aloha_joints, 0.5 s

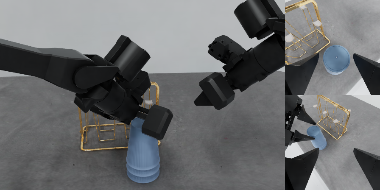R joints 31 52 54 -50 -10 -10, 206 -140 220, 48 50 -72, 71 -70 -1, 75. L joints -60 77 52 -23 -14 -15, 216 5 150, 53 -45 -73, -65 -76 0, 75. Camera -315 43 491, 89 -7 -45, -7 -100 0
[-1.054, 1.346, 0.910, -0.408, -0.236, -0.257, 0.87, 0.542, 0.901, 0.948, -0.871, -0.182, -0.178, 0.88]

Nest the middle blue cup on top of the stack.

[-1.148, 1.133, 1.015, -0.743, -0.299, -0.331, 0.88, 0.542, 0.901, 0.948, -0.871, -0.182, -0.178, 0.88]
